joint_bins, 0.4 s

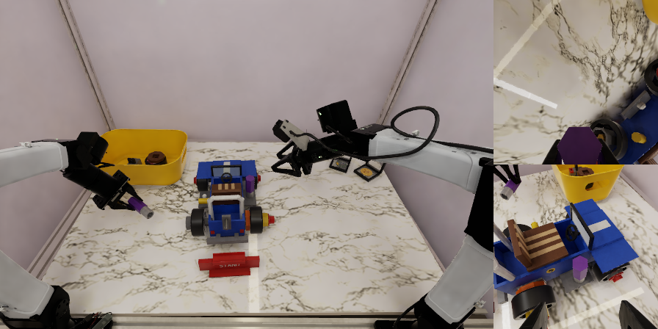R joints 29 98 79 -22 -34 -26, 365 -94 211, 28 79 -54, 94 -33 0, 56. L joints -2 89 62 -50 27 -51, 307 322 99, 19 -44 -88, 70 -57 44, 29. Camera -161 -1 647, 76 0 -65, 0 -100 1

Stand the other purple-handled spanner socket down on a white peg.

128 128 128 128 128 128 151 128 120 127 146 138 167 0
